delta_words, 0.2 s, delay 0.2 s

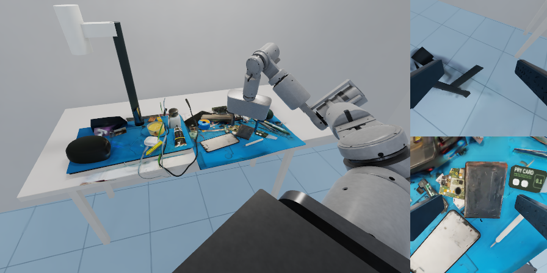R 176 496 717, 6 95 31, 93 6 -37, 94. L -654 781 44, -51 67 54, 72 -2 69, 94. Base. Head -43 38. Camera 551, 0 61 79, 100 0 0

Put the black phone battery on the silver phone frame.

R right 11 down 19 away 3 tipnear 1 cw 3 close 1 L tipaway 0
